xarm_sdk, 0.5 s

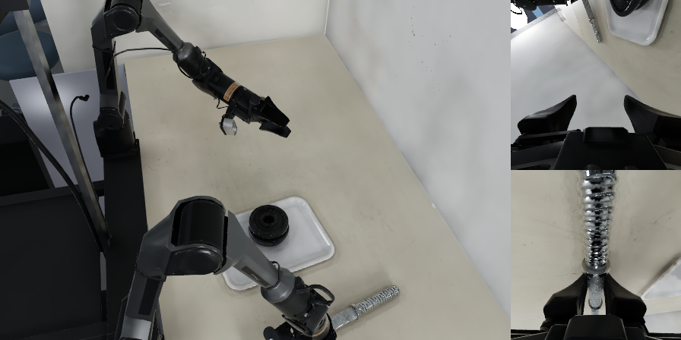R 336 -323 21, 26 23 -94, -23 96 17, 25. L 383 99 199, 65 -72 -24, 23 49 -84, 85. Camera 98 -745 994, 17 66 -73, 97 -25 0
right.set_servo_cartesian([336.4, -323.2, 20.8, 170.0, 17.8, -169.3])
right.set_gripper_position(212)
left.set_servo_cartesian([383.5, 98.9, 198.6, -106.1, 29.1, -145.9])
left.set_gripper_position(723)

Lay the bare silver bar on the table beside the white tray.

right.set_servo_cartesian([340.5, -332.8, 16.6, 172.1, 18.5, -170.2])
right.set_gripper_position(0)
left.set_servo_cartesian([383.4, 98.9, 198.5, -106.0, 29.2, -145.9])
left.set_gripper_position(716)
